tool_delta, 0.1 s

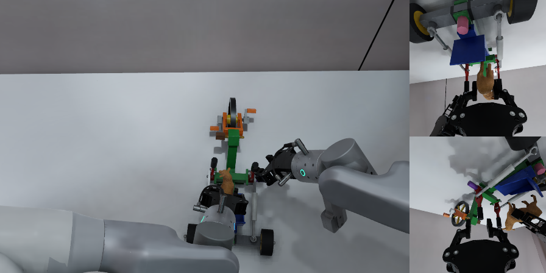R 125 896 374, -38 85 37, -72 -2 -70, 31. L 44 916 323, 14 76 63, -97 -2 23, 28. Camera 1052, 0 90 44, 100 0 0

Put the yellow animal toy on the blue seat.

R500500500500500500501 L503490508501500501472
